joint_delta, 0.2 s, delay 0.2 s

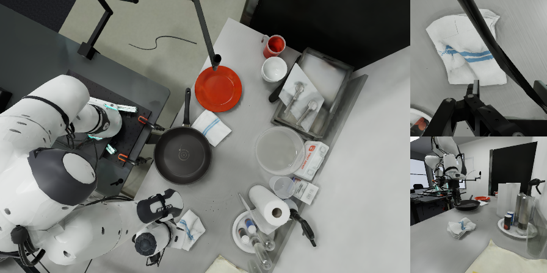R joints -23 35 -4 -130 14 180 -98, 507 -279 145, 22 -13 -97, -82 52 -25, 70. Camera 454 127 1080, -2 3 -100, 89 46 0

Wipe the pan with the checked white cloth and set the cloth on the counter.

R470525519522485518475501
